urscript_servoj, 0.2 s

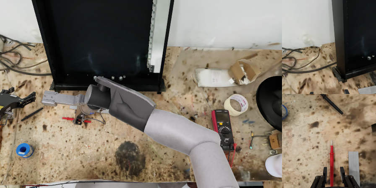R joints 57 4 -79 -68 26 54 34, 416 160 39, 6 41 -91, 99 -14 0, 28. L joints 8 20 -21 -116 1 54 -42, 464 330 152, 77 -21 -60, -26 -97 0, 70. Camera 137 -17 860, 42 -9 -90, -3 -100 9
servoj([0.9969, 0.0641, -1.3775, -1.1860, 0.4478, 0.9450, 0.5983]) # right
rq_move(152) # right
servoj([0.1473, 0.3476, -0.3583, -2.0211, 0.0241, 0.9458, -0.7254]) # left
rq_move(0) # left

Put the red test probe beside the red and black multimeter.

servoj([0.9696, 0.0328, -1.3942, -1.1164, 0.4372, 0.9012, 0.5865]) # right
rq_move(154) # right
